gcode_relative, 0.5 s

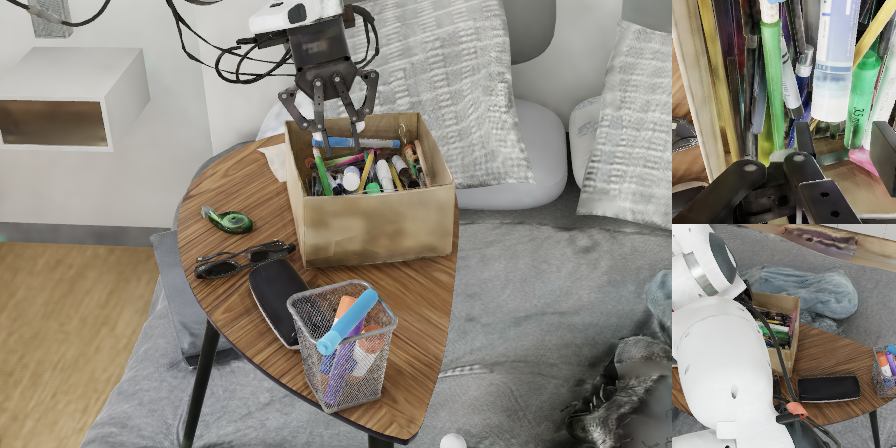R 713 241 119, 20 -31 -93, 98 9 18, 36. Camera 656 -1123 820, 3 86 -52, 100 -4 -1

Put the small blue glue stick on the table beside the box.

G91 G1 X5.1 Y-2.5 Z-8.5 A0.4 B-0.2 C-1.5 S36.1
